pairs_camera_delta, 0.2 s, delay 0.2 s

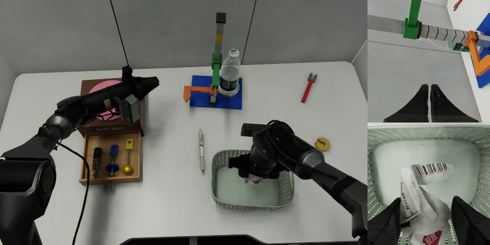R 179 128 796, 2 44 90, 100 5 -5, 43. L -79 -107 838, 85 -37 38, -3 68 74, 0. Camera 880, -3 -48 -88

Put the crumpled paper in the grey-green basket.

R: position x=-2 y=+28 z=+50 rotation rx=-0.3 ry=+0.0 rz=+0.3 grip=-11 | L: rotation rx=-0.1 ry=+0.0 rz=+0.0
